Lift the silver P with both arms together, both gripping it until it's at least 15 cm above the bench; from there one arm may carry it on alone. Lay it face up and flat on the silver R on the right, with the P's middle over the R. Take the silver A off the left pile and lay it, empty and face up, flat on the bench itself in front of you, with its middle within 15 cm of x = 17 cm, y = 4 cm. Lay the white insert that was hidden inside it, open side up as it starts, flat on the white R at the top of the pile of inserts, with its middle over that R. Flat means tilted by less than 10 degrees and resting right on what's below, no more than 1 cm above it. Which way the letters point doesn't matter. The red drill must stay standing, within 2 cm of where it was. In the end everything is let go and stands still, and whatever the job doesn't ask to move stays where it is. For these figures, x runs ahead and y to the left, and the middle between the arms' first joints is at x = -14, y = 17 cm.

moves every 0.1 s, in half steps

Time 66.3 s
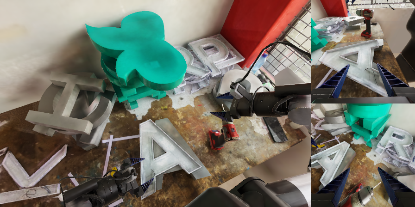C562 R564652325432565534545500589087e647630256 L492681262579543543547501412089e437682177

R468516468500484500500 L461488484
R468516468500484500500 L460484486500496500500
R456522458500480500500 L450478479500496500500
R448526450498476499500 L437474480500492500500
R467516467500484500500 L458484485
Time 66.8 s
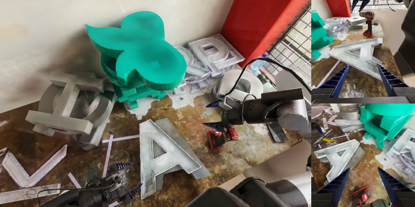C562 R554657315427565522530500595087e647631257 L481676258577543546551501414089e433678172

R468518468500484500500 L458484485
R457522459500478500500 L448480479500496500500
R449528448500476500500 L437474478500492500500
R467518467500484500500 L460484486
R469518466498484499500e495484511 L458486485500496500500
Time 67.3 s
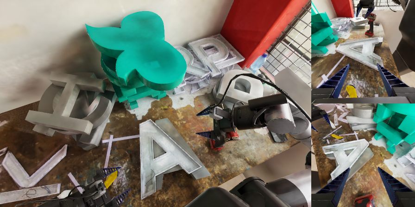C562 R545662306424565510514500599087e646629260 L469671253576543549554501416089e431674168

R459522459500480500500 L448482479500496500500
R453532448498476499500 L436478477500494500500
R469522466498484499500 L458486485
R471520467500484500500 L458486485498494499500e488474477
R460526458500480500500 L448482479e486468474
